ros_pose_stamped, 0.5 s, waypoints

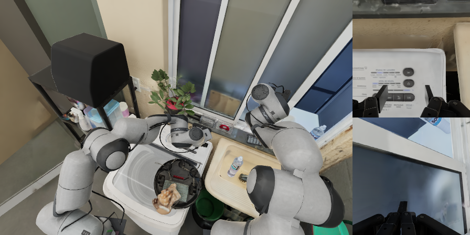R 708 -554 636, 58 -54 -61, -60 23 -77, 1. L 556 -174 310, 40 -14 -91, -33 -94 0, 61. Camera -51 -57 1315, 63 4 -78, 10 -99 3
right_pose: {position: {x: 0.7083, y: -0.5537, z: 0.6357}, orientation: {x: -0.456, y: 0.774, z: -0.422, w: 0.123}}
right_gripper: {position: 0.0006}
left_pose: {position: {x: 0.5562, y: -0.1745, z: 0.3099}, orientation: {x: 0.962, y: -0.166, z: 0.213, w: 0.034}}
left_gripper: {position: 0.0615}

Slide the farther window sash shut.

right_pose: {position: {x: 0.7206, y: -0.5609, z: 0.6309}, orientation: {x: -0.453, y: 0.776, z: -0.423, w: 0.115}}
right_gripper: {position: 0.0002}
left_pose: {position: {x: 0.5557, y: -0.1734, z: 0.3104}, orientation: {x: 0.962, y: -0.164, z: 0.214, w: 0.037}}
left_gripper: {position: 0.0614}
